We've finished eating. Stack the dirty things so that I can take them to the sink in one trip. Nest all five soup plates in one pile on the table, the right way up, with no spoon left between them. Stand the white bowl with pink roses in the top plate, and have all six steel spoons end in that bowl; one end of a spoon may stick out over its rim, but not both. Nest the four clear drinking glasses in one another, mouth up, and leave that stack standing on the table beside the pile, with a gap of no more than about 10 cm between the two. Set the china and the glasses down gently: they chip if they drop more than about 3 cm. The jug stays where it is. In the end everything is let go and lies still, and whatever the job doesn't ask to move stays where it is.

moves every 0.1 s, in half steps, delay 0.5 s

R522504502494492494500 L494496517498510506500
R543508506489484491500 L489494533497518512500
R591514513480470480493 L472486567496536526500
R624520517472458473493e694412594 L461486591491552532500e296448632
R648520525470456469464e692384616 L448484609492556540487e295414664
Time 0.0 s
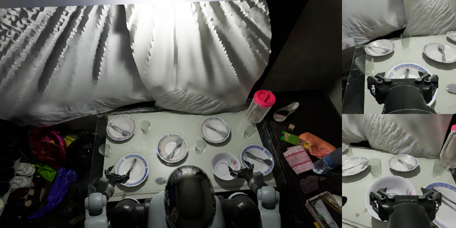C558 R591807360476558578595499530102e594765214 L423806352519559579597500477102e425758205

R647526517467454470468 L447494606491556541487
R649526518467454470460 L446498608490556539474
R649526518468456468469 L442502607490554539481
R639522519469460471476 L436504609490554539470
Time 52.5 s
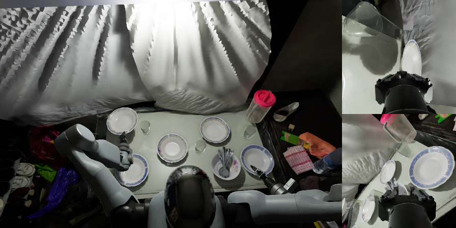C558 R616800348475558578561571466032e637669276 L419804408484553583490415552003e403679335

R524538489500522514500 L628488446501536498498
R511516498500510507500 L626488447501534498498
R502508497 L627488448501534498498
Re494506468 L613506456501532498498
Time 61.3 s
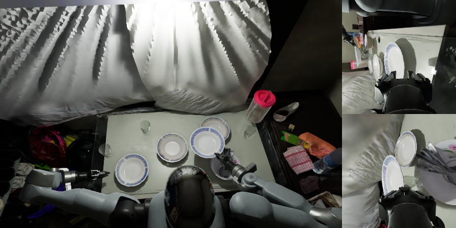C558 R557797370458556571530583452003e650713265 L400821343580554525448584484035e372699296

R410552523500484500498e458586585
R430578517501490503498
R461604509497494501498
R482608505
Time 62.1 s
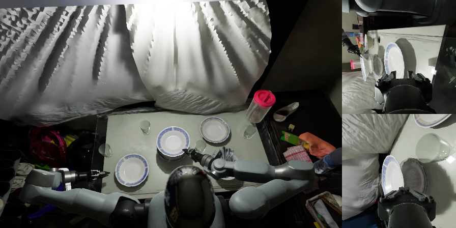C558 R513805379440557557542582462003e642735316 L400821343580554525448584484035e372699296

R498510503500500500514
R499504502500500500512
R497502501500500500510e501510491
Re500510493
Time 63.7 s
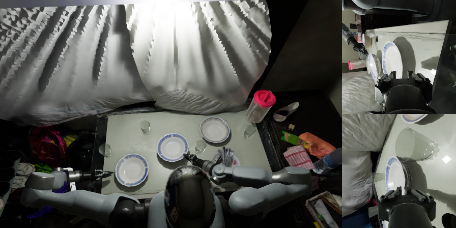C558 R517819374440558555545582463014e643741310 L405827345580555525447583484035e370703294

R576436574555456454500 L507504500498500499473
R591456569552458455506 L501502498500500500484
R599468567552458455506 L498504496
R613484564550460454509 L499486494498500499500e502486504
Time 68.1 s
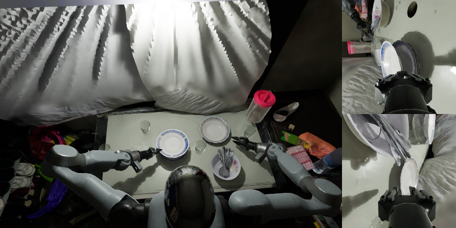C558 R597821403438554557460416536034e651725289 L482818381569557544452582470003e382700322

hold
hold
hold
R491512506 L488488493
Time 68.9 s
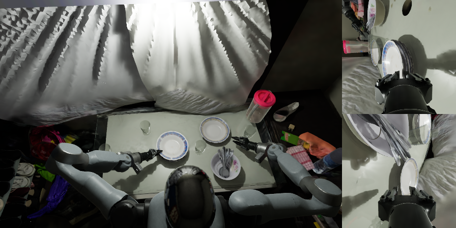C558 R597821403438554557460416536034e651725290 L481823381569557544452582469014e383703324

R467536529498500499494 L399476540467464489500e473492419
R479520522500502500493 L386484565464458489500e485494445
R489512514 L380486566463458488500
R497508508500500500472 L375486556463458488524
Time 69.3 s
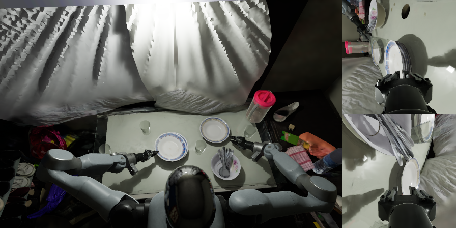C558 R592827407438554557460416536034e650729294 L473817377569558544451582469014e378699314

R500506504500500500473 L371488544460458489524
R502502501500500500484 L365490526460458489540
R504504498 L361488519461458490537e498486480
R501486498 L360490504461458490540e496494476
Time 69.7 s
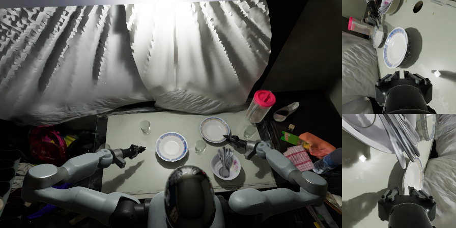C558 R586833412438554557460416536028e648735300 L453811384563563545470574439014e373695298

R501468498502500501500 L365486497460456489534
R488442504 L366488477459456491529
R475420513505502503498 L369486464461458490517e498492480
R472426518507500504498 L382490454463462491507e495502478
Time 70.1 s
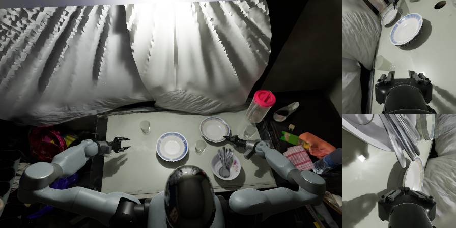C558 R585833414437553557460415536004e647736301 L428808391556571543500552415052e374689296

R481450512505500503498 L395490457466464490500
R494476506 L427492470478474493500
R498484506 L449498480488484497500
R501488506 L479500489494494498500
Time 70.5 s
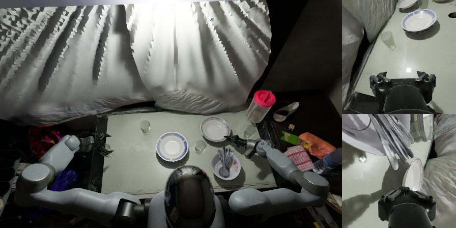C558 R585827413438554557460416536003e648733299 L402805388551578537532523408097e374687293

R500488507 L490502496
R500490507 L498502496
R500492504 L498504496
R499496502 L499504497
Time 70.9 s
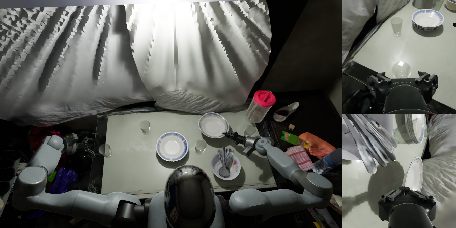C558 R581820414437552558461415535003e649731298 L384803381548582531552502414101e374686290

R499496502 L499502497
hold
hold
hold
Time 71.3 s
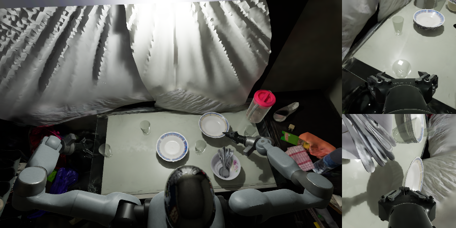C558 R581819414437551558462414534003e649731297 L382803380548582531553501415101e374686290

hold
R485484505
R470470510
R436440519500498500498
R412422523498498499498
R386420508
R379436490500496500498
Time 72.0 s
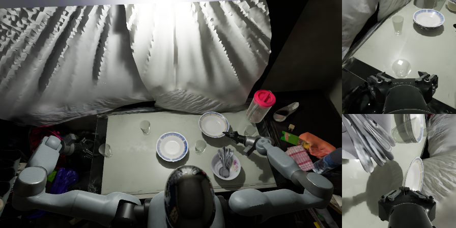C558 R581818415437551558462414534003e649731298 L382803380548582531553500415101e374687290

R373468462497496498498
R367478452
R363496432497496501498e487540520
R367506423496496500498e483550523
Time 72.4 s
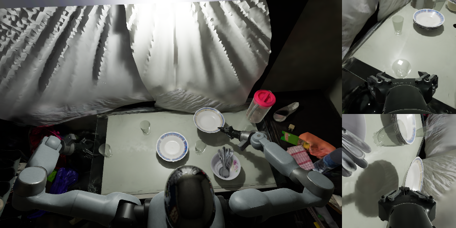C558 R569807419438553559461415536003e649730299 L382803380548582531553500415101e374687290

R377514410496496500498
R384518406
R397532393497494498498
R405542381494494498498
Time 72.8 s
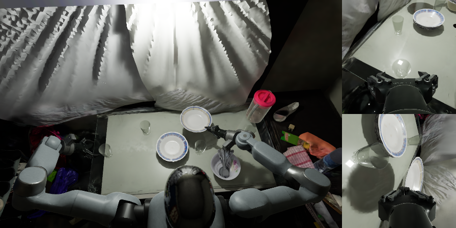C558 R546800413440554559460416536003e647732304 L382803380548582531553500415101e374687290

R425554401496496500498e475558506
R441566420e474562500
R471568456
R487564480
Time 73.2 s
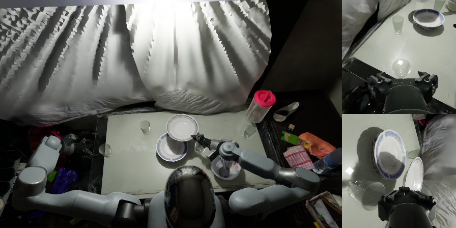C558 R523803398440555558459417537003e644741308 L382803380548582531553500415101e374687290

R500548496
R499534494
R498518496498500499514
R497512493498500499512e496514491
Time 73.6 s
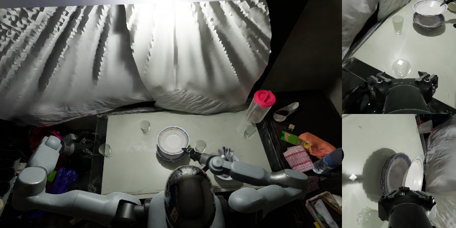C558 R510813381440556556458417537003e640751310 L382803380548582531553500415101e374687290

R497508493498498499509e499512490
R497506493
R499504497
R499504497
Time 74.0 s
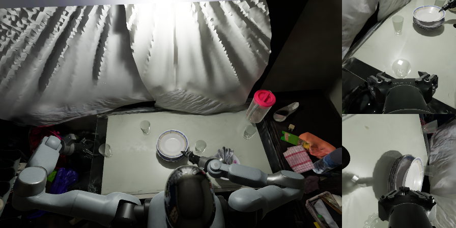C558 R510820380440556556458417538003e638754309 L382803380548582531553500415101e374687290

R499504497
R499504497
hold
hold
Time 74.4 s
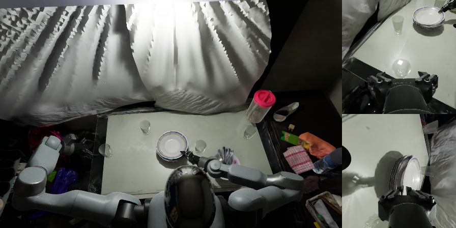C558 R510821380440557556458418538014e638756308 L382803380548582531553500415101e374687290

hold
hold
R512488489
R524476477
R552452455
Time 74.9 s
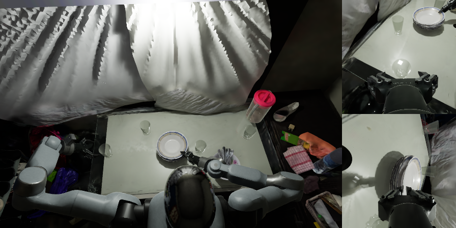C558 R510821380440557555457418538014e638755308 L382803380548582531553500415101e374687290

R574434438
R597434440491500492500
R610442449486500484500
R618446463488502481505
R623460459486502481505
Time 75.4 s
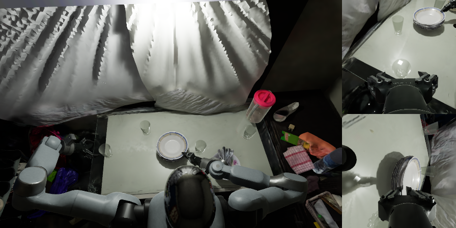C558 R514818376440557555457418538014e641750304 L382803380548582531553500415101e374687290

R627472460487500483512
R633486461487502480510
R633496461485502479514e466370427
R633500461487502480510e459378446
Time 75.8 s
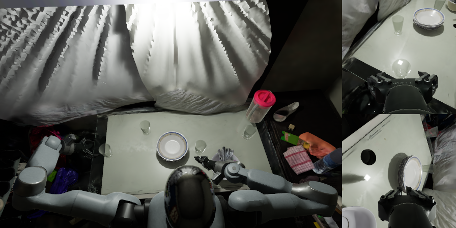C558 R533807364444566550452424544014e650726287 L382803380548582531553500415101e374687290

R635516458485502479510
R634526457484504480506
R622534461486504481505
R611540463485502483500
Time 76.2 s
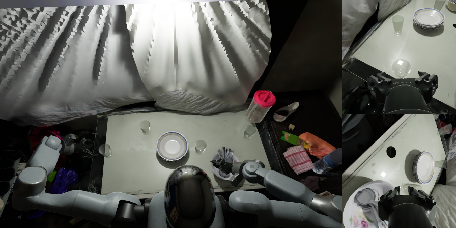C558 R558803355452577542443436552027e649701268 L382803380548582531553500415101e374687290

R576530473489502488500e490474512
R553520484494502491500e493480512
R523508493
R510502499
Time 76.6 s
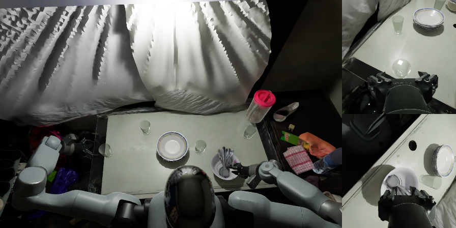C558 R584806346463587533435451558038e642683260 L382803380548582531553500415101e374687290

hold
hold
R498512503
R493524507
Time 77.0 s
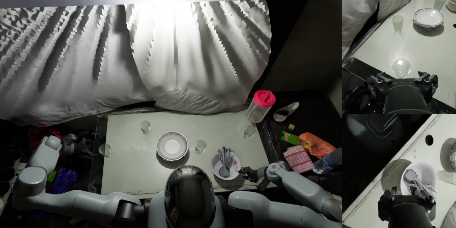C558 R597812341470591527432459561040e641678261 L382803380548582531553500415101e374687290

R485546512
R480560516
R480558513499502502491
R484550511499502502491
R491534506499500502491
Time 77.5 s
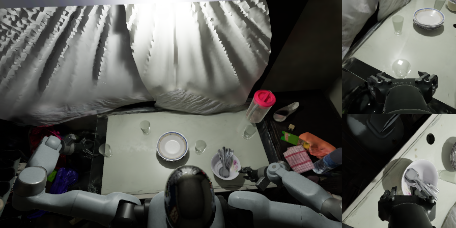C558 R598813342471592527432460561040e642680262 L382803380548582531553500415101e374687290

R493520503500500500495
R499510502500500500469
R497506498500500500471
R500504500500500500483
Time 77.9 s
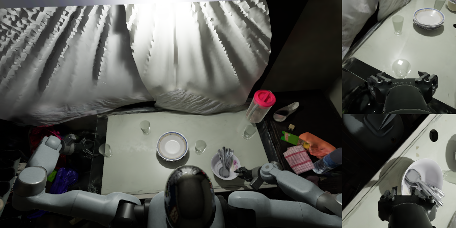C558 R594824345471592528432460561035e647690268 L382803380548582531553500415101e374687290

R498500499
R498480499
R498460499
R485430512
